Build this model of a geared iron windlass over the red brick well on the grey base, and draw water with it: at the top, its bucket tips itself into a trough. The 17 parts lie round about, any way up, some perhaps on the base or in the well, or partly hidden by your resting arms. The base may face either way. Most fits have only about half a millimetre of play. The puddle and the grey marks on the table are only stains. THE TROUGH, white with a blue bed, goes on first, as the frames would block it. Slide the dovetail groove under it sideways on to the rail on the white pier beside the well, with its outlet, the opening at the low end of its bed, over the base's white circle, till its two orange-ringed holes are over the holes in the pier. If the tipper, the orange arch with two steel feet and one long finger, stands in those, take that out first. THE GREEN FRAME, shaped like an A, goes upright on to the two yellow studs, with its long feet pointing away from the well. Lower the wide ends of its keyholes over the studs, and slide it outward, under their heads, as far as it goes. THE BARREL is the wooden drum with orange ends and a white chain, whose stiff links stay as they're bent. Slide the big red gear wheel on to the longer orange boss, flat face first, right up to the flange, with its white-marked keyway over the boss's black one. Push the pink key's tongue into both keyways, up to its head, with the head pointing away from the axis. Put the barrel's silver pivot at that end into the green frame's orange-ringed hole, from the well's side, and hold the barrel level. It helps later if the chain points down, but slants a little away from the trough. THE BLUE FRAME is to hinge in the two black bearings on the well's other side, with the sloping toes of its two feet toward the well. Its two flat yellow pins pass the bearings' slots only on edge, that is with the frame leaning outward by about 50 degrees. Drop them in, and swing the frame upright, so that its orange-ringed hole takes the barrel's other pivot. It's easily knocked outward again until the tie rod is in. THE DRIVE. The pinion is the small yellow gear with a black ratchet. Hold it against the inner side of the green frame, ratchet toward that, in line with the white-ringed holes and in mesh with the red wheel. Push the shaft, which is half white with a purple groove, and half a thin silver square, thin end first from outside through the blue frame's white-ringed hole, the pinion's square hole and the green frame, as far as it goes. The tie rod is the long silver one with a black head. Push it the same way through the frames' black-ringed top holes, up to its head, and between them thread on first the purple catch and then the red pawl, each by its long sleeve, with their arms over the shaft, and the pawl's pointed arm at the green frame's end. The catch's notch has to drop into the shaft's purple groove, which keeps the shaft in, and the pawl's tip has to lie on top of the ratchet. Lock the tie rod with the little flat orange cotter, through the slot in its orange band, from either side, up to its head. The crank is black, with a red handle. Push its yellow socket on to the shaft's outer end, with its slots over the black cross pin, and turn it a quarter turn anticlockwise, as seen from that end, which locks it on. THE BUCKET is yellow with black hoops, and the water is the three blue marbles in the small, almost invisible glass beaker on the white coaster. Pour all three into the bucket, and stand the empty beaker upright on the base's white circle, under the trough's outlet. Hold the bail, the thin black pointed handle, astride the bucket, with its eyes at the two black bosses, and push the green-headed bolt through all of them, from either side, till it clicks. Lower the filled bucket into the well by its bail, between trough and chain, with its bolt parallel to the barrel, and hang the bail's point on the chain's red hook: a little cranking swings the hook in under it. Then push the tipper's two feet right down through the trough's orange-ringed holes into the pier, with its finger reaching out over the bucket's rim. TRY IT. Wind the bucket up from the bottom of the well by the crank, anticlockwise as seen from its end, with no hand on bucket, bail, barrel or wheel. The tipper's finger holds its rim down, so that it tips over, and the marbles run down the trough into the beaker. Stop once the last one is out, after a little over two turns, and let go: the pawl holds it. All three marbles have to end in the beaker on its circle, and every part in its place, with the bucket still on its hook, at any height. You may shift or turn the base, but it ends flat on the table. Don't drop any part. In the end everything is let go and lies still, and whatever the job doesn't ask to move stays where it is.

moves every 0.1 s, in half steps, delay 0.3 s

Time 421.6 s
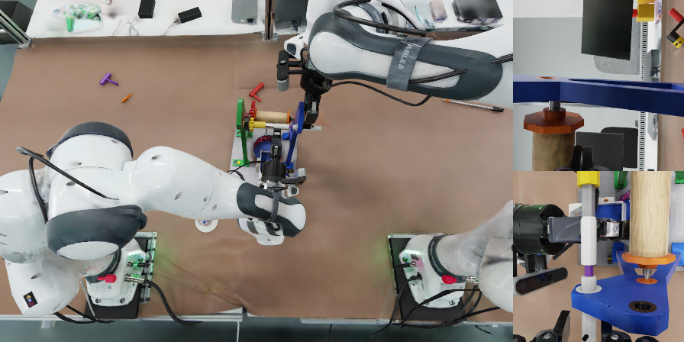C571 R532659337497595470509530595027e616571273 L513681348509487599503599512000e436594274

R494500501 L507504512
R494500501 L506502509
R494500501 L505502511
R494500501 L505502511
